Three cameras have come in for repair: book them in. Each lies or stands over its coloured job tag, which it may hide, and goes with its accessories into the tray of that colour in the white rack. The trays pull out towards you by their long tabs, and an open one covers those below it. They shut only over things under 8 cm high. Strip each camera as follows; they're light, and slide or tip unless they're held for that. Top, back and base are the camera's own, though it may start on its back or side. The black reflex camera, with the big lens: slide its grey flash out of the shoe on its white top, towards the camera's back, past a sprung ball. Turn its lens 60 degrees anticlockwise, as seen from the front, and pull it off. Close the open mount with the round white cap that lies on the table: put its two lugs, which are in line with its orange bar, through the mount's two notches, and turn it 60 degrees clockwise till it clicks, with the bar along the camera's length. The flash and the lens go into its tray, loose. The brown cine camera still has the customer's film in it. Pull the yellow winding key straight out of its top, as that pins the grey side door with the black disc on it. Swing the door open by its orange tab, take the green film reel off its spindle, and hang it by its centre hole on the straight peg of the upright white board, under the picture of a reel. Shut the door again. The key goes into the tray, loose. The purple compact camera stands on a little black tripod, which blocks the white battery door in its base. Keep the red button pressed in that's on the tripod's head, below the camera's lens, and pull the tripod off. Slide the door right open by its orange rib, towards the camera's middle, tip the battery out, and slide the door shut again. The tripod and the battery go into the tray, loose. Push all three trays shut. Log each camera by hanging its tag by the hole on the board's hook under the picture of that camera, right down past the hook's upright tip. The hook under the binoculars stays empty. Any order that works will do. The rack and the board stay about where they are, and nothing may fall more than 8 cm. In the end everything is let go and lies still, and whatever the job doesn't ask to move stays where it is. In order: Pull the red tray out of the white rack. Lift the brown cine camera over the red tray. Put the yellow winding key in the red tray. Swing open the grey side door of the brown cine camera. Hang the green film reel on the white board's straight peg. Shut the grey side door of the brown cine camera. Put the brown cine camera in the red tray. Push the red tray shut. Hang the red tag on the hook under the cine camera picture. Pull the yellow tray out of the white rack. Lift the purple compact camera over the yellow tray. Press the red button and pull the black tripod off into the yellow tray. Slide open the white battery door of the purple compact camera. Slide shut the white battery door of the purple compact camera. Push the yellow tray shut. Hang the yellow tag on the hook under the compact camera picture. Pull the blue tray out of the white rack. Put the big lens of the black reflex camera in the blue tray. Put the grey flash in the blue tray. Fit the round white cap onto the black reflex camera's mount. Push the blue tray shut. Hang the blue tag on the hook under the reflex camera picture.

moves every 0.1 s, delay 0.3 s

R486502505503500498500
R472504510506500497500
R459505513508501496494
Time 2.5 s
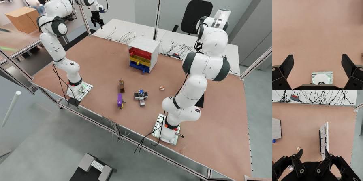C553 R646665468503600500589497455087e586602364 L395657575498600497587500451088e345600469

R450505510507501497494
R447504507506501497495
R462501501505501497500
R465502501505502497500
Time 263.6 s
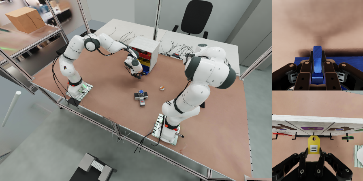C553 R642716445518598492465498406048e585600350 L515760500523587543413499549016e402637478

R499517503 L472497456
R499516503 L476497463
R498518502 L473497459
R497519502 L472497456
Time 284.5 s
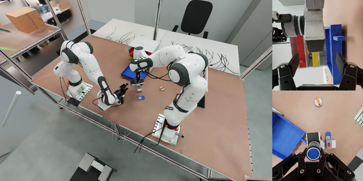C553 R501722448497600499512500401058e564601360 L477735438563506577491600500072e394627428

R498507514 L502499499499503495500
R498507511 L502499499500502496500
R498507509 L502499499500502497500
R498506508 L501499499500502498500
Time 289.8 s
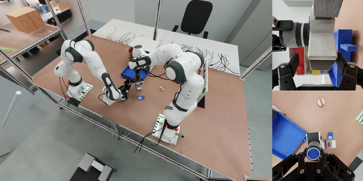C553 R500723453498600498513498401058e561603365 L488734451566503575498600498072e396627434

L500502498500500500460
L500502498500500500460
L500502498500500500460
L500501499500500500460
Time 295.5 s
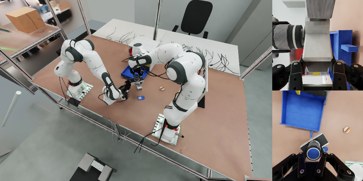C553 R499718453499600498595500468057e562602364 L488734451566503575497600499044e396627434

R503503502 L500500498
R502503502 L501499498
R501503501 L501499498
R500503501 L501499498
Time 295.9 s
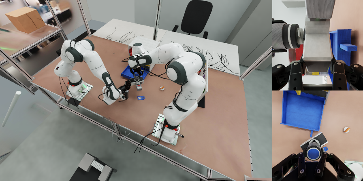C553 R499718453499600498595500468057e562602363 L488735452566503575496600499044e396627434

R500503500 L500499498
R499503500
R499503500
R499502500
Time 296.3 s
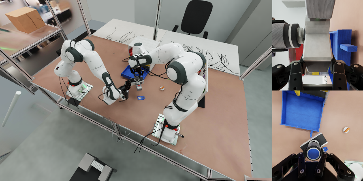C553 R500718453499600498594500467057e562602363 L488735451566503575496600499044e396627434

R499502500
hold
hold
R498499500
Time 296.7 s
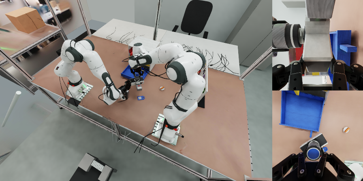C553 R500718453499600497594500467057e562602364 L488735451566503575497600498044e396627434

R498499500
R498486500
R499473501
R500469502501495501490
R502469501501489501490
R505474504501482500490
R507479508500478500490
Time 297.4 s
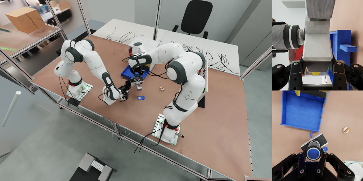C553 R500716454499600498595500468057e562602363 L488735451566503575497600499044e396627434

R510486515500476500490
R512491522500475500490
R514499529500475499490
R514505535500474499490
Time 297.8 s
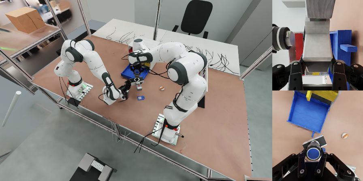C553 R500710456498600499599501486057e563602362 L488735451566503575497600499044e396627434

R515513541500474499490
R515517545500474498490
R515521548500475498490
R514523550501475498490
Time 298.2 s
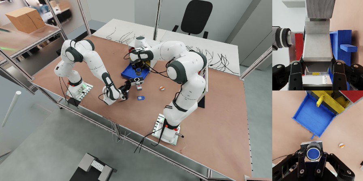C553 R504709463498600499599502514057e563603365 L488735451566503575497600499044e396627434

R510518540502482498490
R511519540502482498490
R512520540502480498490
R511515534502483498490
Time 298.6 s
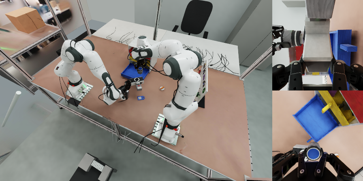C553 R508715474498600498592503539057e561606374 L488735451566503575497600499044e396627434

R512519537503481498490
R513523539503479498490
R510518531502484498490
R510522531502482498490
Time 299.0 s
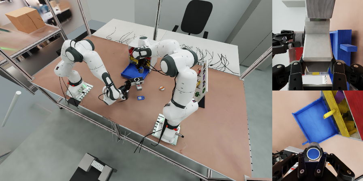C553 R511721483498600498583503555057e559610382 L488735451566503575497600499044e396627434

R510524532502479498490
R509527531503475498490
R508530530502474498490
R505527524502476498490
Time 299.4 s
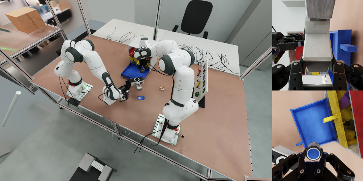C553 R514728490498600499571502570057e558615389 L488735451566503575497600499044e396627434

R502524518502478499490
R500525513502485499490
R500525509502492499490
R500524507501496499490
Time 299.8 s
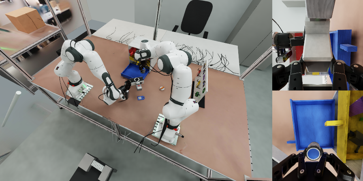C553 R517737496500600499551501586057e558620395 L488735451566503575497600499044e396627434

R500522507
R500519506
R500515507
R500511507
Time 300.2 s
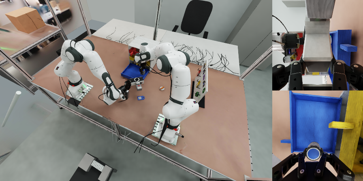C553 R517745497500600499543501590057e557624399 L488735451566503575497600499044e396627434

R501509507
R501507507
R501508507
R501509507
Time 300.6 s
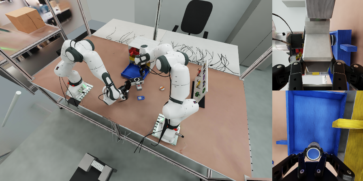C553 R517750497500600499543501590057e557625401 L488735451566503575497600499044e396627434

R500507507
R500505506
R500502506
R501500506
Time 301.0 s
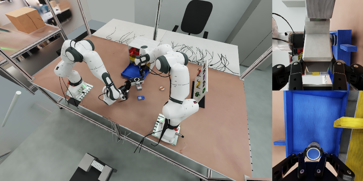C553 R517752497500600499543501590057e557626402 L488735451566503575497600499044e396627434

R501500506
R501500506
R500500505
R499501504
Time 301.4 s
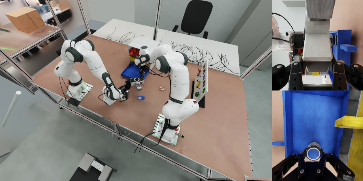C553 R517753498500600499543501590057e557627402 L488735451566503575497600499044e396627434

R499501502
hold
hold
hold
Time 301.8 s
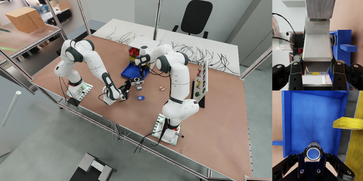C553 R517753499500600500541500591057e558627403 L488735451566503575497600499044e396627434

hold
R500500499500501500518
R500500499500500500518
R500500499500500500518
